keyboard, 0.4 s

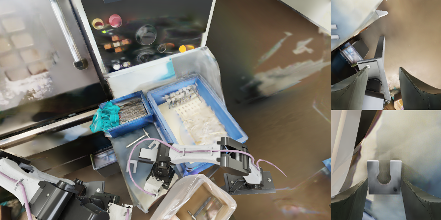R -14 938 128, -11 87 -48, -93 8 37, 50. L -202 737 -2, 41 91 -6, -15 0 -99, 45. Camera 1068, 0 89 46, 100 0 0

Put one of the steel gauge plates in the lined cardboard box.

R> d17 r37 s18 e4 j1 x43 L> d3 f14 w29 q5 l1
